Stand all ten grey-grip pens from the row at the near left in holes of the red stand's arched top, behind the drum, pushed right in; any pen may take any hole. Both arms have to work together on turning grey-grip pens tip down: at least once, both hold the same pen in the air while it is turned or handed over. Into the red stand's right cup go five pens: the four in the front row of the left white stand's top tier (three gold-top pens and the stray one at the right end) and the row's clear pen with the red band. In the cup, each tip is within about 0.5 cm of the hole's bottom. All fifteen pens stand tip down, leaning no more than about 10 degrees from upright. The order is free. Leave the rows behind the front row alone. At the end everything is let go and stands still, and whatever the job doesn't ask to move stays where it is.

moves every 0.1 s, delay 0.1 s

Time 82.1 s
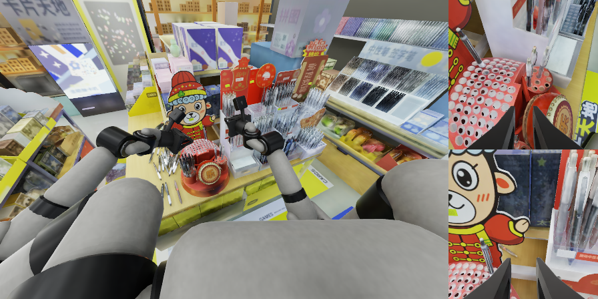C544 R505583385450521584586500551019e564602273 L469595357559556558570500429014e414574248

R509480527500505500500
R504486519500504500500
R506492516499504500500
R505493513499503500500
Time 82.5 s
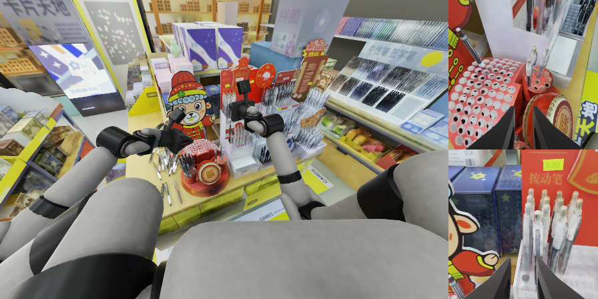C544 R509575395456520587589500545019e560597282 L469595357559556558570500429014e414574248

R504494508
R500495507
R499499507
R498498508
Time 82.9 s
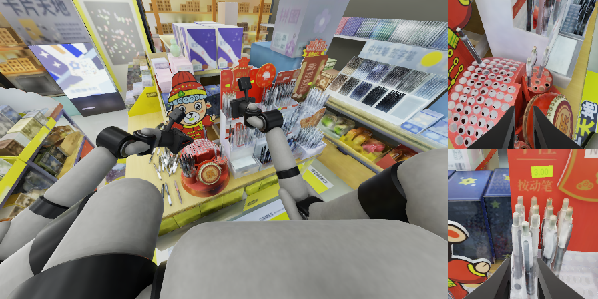C544 R509574399457521588590500544019e559596285 L469595357559556558570500429014e414574248

R498496508
R498495508
R497494508
R498495505
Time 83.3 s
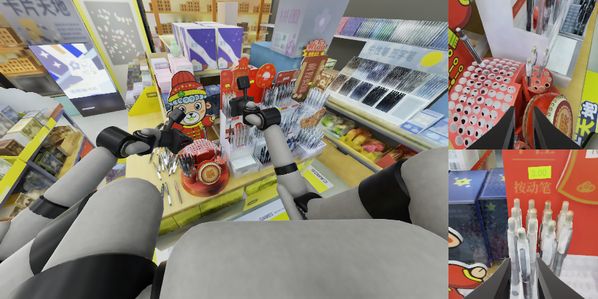C544 R509574402458522588590501543019e558594287 L469595357559556558570500429014e414574248

R499495502
R500497501
R499497501
R499497501
R500497500
hold
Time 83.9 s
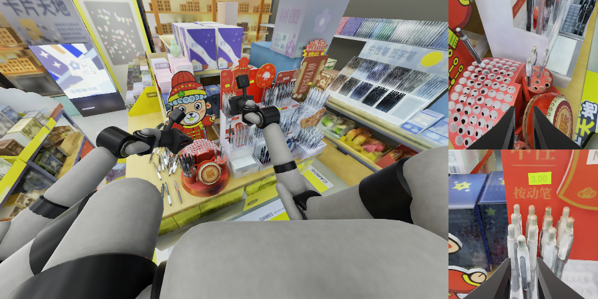C544 R508574403458522588590501543019e557593288 L469595357559556558570500429014e414574248

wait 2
R498498504501501500500
R495497508
R494497510
R494497509
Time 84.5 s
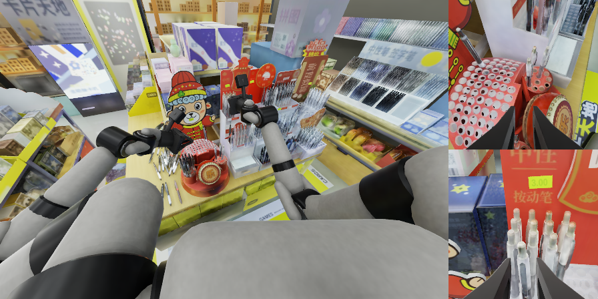C544 R507573405458521588590501543019e556592289 L469595357559556558570500429014e414574248

R496498509
R497500510
R498499506
R498498502
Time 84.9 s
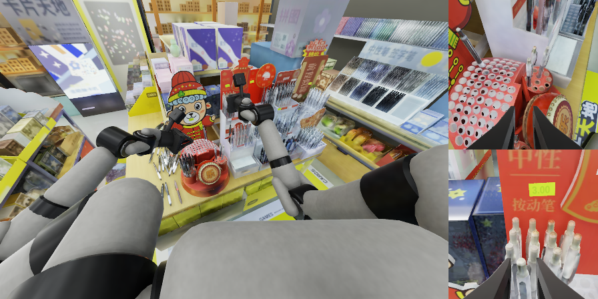C544 R506574408459521589591500542019e555591291 L469595357559556558570500429014e414574248

R499497501500500500481
R499498501500500500481
R498498500500500500485
R496498499500499500492
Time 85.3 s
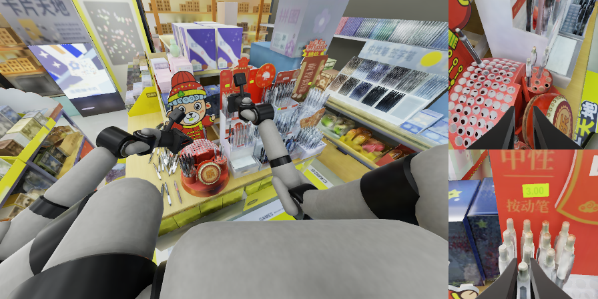C544 R507574409459521589591500542009e554590291 L469595357559556558570500429014e414574248

R497498499500500501492
R497498499500500501492
R497488499
R497477499
R496458500
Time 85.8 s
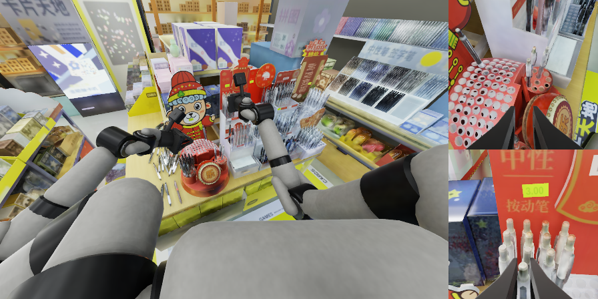C544 R506573409459522589591500542009e554590292 L469595357559556558570500429014e414574248

R496440500
R498449485
R501473470
R503494466
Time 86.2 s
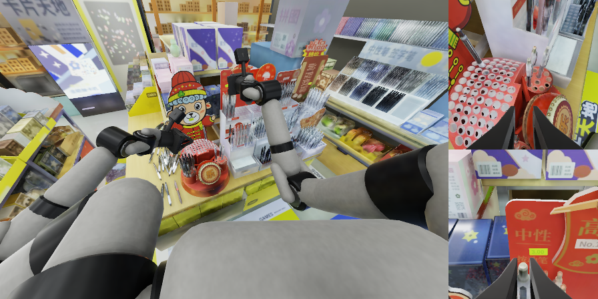C544 R506552405458518589591500542009e553585296 L469595357559556558570500429014e414574248

R498509466497497499492
R493508464498495499492
R489508461499494499492
R493508475498496499492
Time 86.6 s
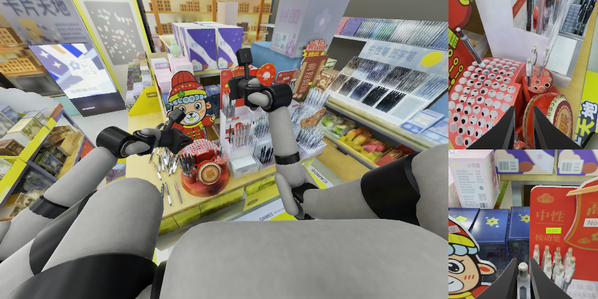C544 R505552392455519587589500546009e555590291 L469595357559556558570500429014e414574248

R490511477498494499492
R485512472498492499492e505510485
R479512464499489500492e507512483
R485512476498492499492
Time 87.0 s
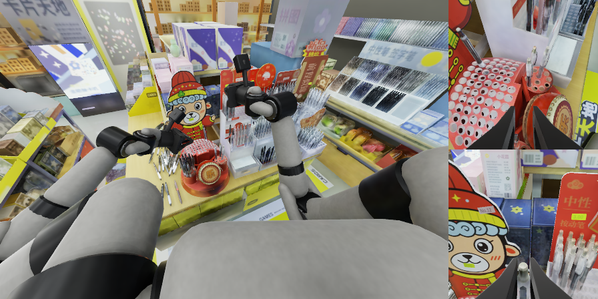C544 R501554381447519583584500554009e558594286 L469595357559556558570500429014e414574248

R490518481499494499492
R485524477499492500492
R482528472499490500492
R490521483498494499492
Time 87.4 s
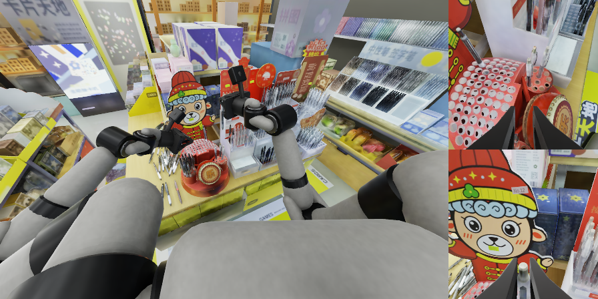C544 R496561373440519577579499562009e561598281 L469595357559556558570500429014e414574248

R494523491
R495530495
R494540494499498500492
R497534497e515502487
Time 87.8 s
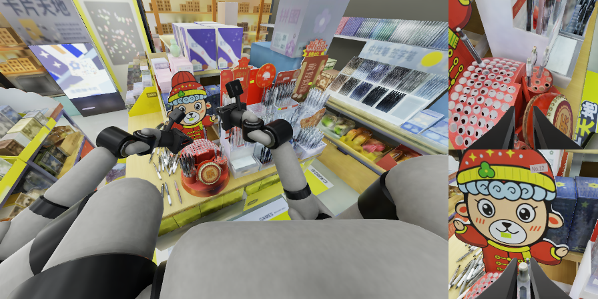C544 R494570370437518575576499565009e565601275 L469595357559556558570500429014e414574248

R497529497e514500490
R498530499
R498538499
R499533497
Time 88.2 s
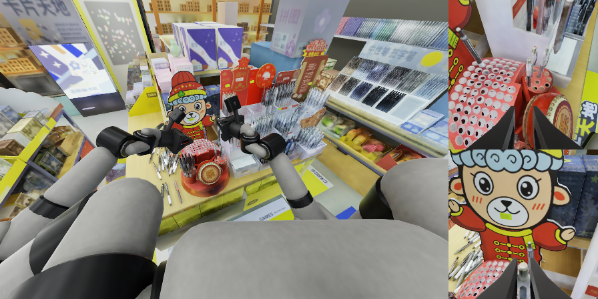C544 R494581370436518575576500565009e570602270 L469595357559556558570500429014e414574248

R497528496
R496524497
R497527498
R497525497
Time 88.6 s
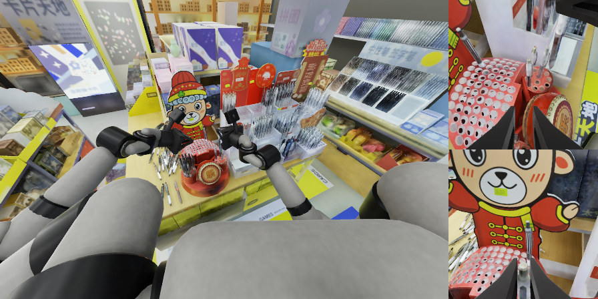C544 R494592370437519575576500565009e571604266 L469595357559556558570500429014e414574248

R497519497
R497510497e505498499
R497508497e505498500
R497509497
